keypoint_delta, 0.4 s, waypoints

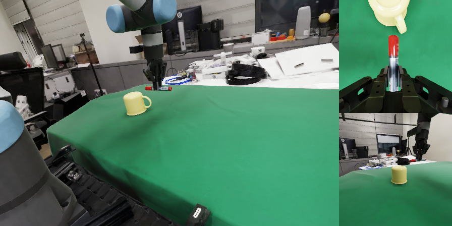R -81 186 743, -9 99 6, 53 0 84, 16. Camera 314, -7 39 92, 99 17 0

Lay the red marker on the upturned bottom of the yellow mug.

R370476577511500505486500482
